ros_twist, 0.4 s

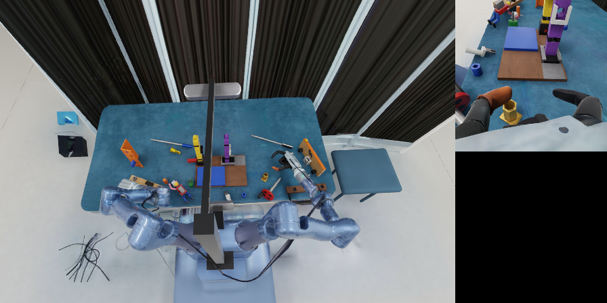R 376 -285 134, 7 92 -39, 100 -4 7, 49, tips 1 96 119, -9 136 137, -13 79 74, -29 85 66, -47 88 59. L 286 447 65, 23 -11 -97, 39 92 -1, 36, tips -1 99 117, 14 133 135, 23 76 91, 36 82 76, 55 87 71. Camera -157 -29 1265, 47 -2 -88, -5 -100 -1

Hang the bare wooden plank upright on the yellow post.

right_twist: {linear: {x: 0.000, y: 0.000, z: 0.000}, angular: {x: 0.00, y: 0.00, z: 0.00}}
right_gripper: {position: 0.056}
right_thumb: {thumb_x: 0.000, thumb_y: 0.000, thumb_z: 0.000}
right_index: {index_x: 0.000, index_y: 0.000, index_z: 0.000}
right_middle: {middle_x: 0.000, middle_y: 0.000, middle_z: 0.000}
right_ring: {ring_x: 0.000, ring_y: 0.000, ring_z: 0.000}
right_little: {little_x: 0.000, little_y: 0.000, little_z: 0.000}
left_twist: {linear: {x: 0.001, y: 0.001, z: 0.000}, angular: {x: 0.00, y: 0.00, z: 0.00}}
left_gripper: {position: 0.000}
left_thumb: {thumb_x: 0.000, thumb_y: 0.000, thumb_z: 0.000}
left_index: {index_x: 0.000, index_y: 0.000, index_z: 0.000}
left_middle: {middle_x: 0.000, middle_y: 0.000, middle_z: 0.000}
left_ring: {ring_x: 0.000, ring_y: 0.000, ring_z: 0.000}
left_little: {little_x: 0.000, little_y: 0.000, little_z: 0.000}
